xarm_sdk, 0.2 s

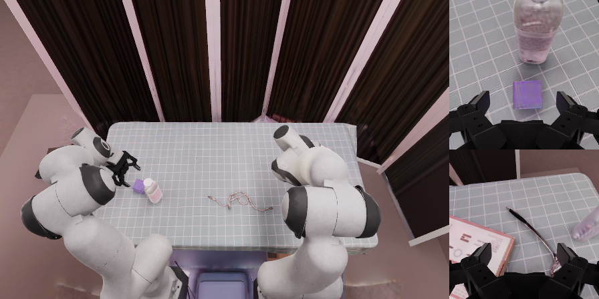R 479 -409 170, -8 -61 -79, -99 13 0, 85. L 432 434 111, -14 -46 -87, -94 33 -2, 85. Camera -106 -22 1259, 53 2 -85, 5 -100 0
right.set_servo_cartesian([479.2, -408.7, 169.6, 179.8, -38.0, -97.4])
right.set_gripper_position(849)
left.set_servo_cartesian([432.4, 433.6, 110.9, -178.4, -28.9, -109.8])
left.set_gripper_position(848)

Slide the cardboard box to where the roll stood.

right.set_servo_cartesian([550.1, -439.5, 151.6, 178.4, -25.6, -94.5])
right.set_gripper_position(850)
left.set_servo_cartesian([426.2, 442.5, 110.6, -180.1, -16.7, -106.2])
left.set_gripper_position(849)
